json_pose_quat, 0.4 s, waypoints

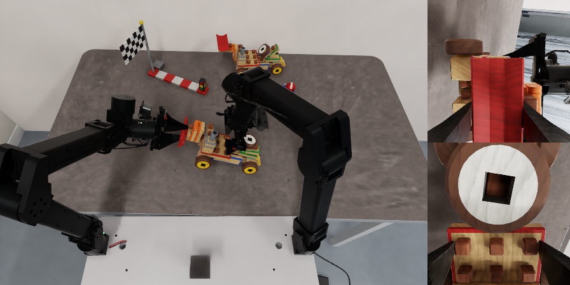R 286 -84 132, -16 26 -95, -99 1 17, 77. L 294 57 176, 15 -93 -35, 15 -32 93, 43. Camera -142 -32 836, 52 -1 -86, 0 -100 1
{"right": {"position": [0.286, -0.084, 0.132], "rotation": [0.034, -0.689, 0.708, 0.151], "gripper": 0.077}, "left": {"position": [0.294, 0.057, 0.176], "rotation": [0.572, 0.814, 0.104, 0.020], "gripper": 0.043}}

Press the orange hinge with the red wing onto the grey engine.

{"right": {"rotation": [0.033, -0.688, 0.708, 0.152], "gripper": 0.036}, "left": {"position": [0.295, 0.054, 0.174], "rotation": [0.571, 0.814, 0.105, 0.018], "gripper": 0.000}}
